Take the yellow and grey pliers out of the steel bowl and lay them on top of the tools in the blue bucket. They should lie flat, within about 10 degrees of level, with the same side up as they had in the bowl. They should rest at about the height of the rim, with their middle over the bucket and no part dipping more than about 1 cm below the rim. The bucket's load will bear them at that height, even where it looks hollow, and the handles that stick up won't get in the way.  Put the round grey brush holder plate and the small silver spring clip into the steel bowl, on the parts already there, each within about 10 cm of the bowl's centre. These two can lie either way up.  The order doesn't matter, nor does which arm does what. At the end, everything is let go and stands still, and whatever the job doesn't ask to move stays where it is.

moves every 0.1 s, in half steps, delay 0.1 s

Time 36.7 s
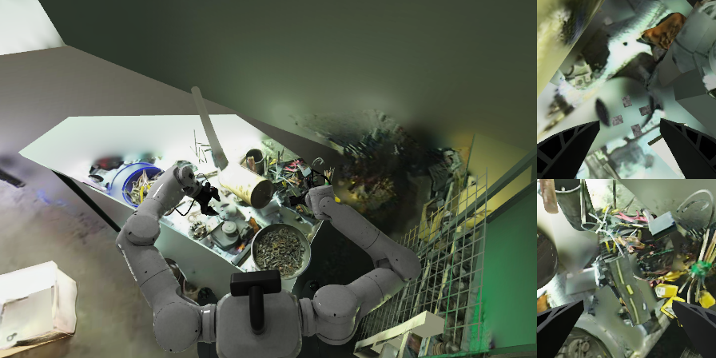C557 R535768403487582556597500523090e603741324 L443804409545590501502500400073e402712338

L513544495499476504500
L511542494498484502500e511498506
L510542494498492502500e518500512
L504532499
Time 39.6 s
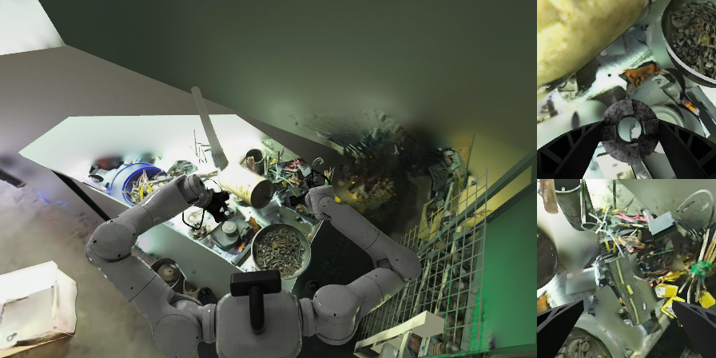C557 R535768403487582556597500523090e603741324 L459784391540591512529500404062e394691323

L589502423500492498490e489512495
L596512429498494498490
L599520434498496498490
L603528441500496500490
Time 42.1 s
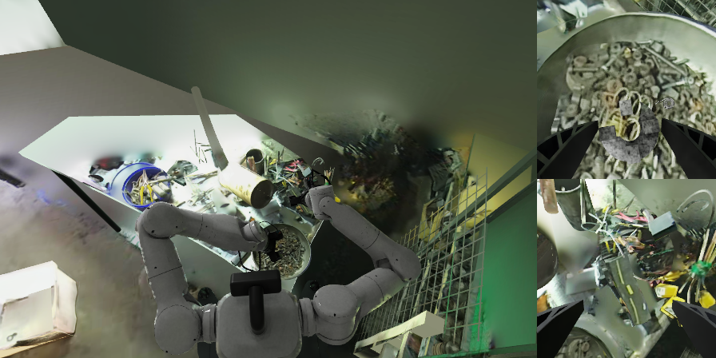C557 R535768403487582556597500523090e603741324 L508807363538591517541500409076e419699343

hold
L500480500
L500460500
L500436502
L498426502
L497430503
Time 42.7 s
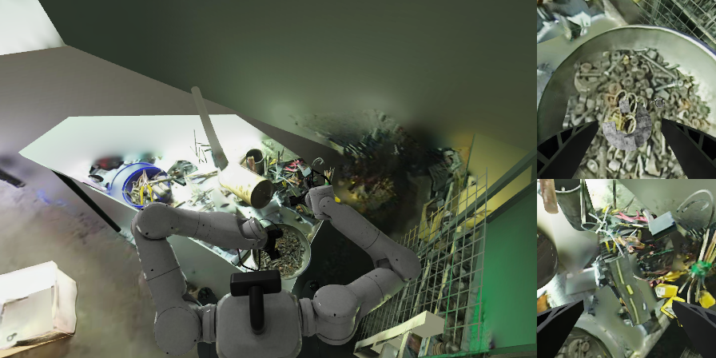C557 R535768403487582556597500523090e603741324 L508798362538591517541500409076e417695340

L497438505
L497450503
L499460504
L500478502
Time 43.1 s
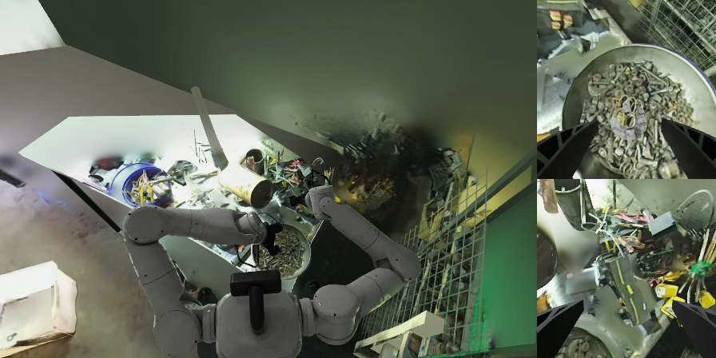C557 R535768403487582556597500523090e603741324 L507786362538591517541500409076e414689336

L500492502
hold
hold
hold
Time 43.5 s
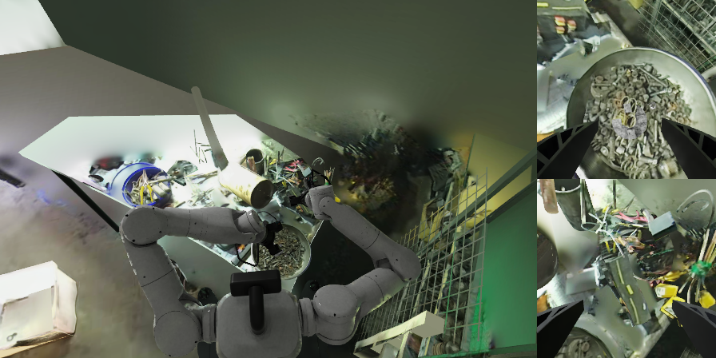C557 R535768403487582556597500523090e603741324 L507785363538591518541501409076e413688335

hold
hold
hold
hold
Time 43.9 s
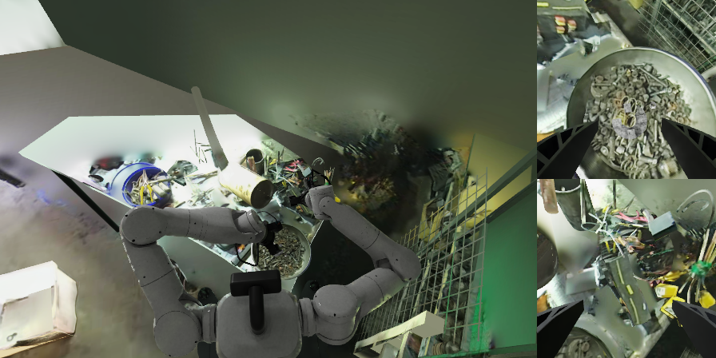C557 R535768403487582556597500523090e603741324 L507785363538591518541500409076e413688335

hold
hold
hold
hold
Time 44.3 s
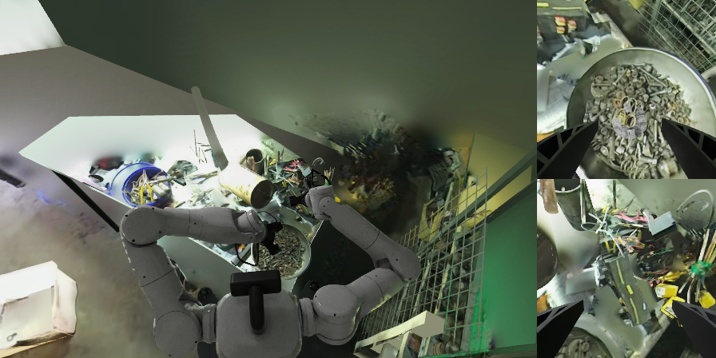C557 R535768403487582556597500523090e603741324 L507785363538591518541500409076e413688335

hold
hold
hold
hold
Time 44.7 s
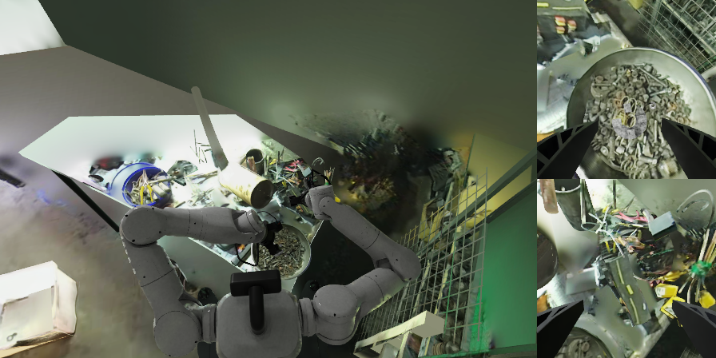C557 R535768403487582556597500523090e603741324 L507785363538591518541500409076e413688335

done
